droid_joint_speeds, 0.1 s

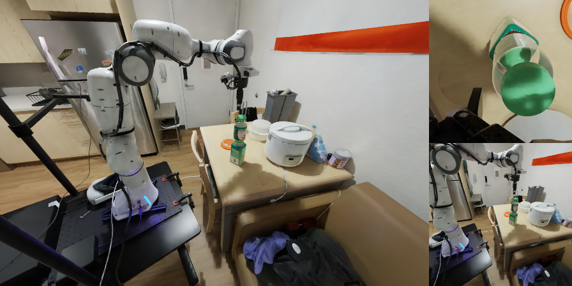R joints -1 8 -1 -89 0 99 37, 609 -31 408, 1 1 -100, 66 75 1, 88. Camera 62 -611 695, 45 69 -56, 84 -55 0

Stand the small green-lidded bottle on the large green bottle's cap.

[0.02, -0.08, 0.03, -0.02, 0.00, -0.07, 0.05, 0.00]
